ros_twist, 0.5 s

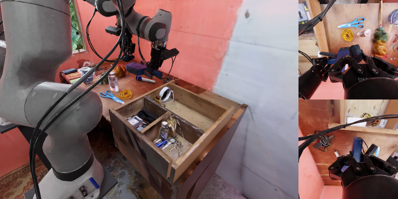R 603 -123 157, 0 18 -98, -100 2 0, 34. L 536 33 241, 0 1 -100, 10 99 0, 44. Camera -49 -660 538, 62 54 -57, 66 -75 1

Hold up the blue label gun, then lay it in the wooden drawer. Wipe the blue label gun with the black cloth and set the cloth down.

right_twist: {linear: {x: -0.025, y: -0.106, z: 0.012}, angular: {x: 0.00, y: 0.00, z: -0.04}}
right_gripper: {position: 0.000}
left_twist: {linear: {x: 0.025, y: 0.001, z: 0.001}, angular: {x: 0.00, y: 0.00, z: 0.07}}
left_gripper: {position: 0.005}
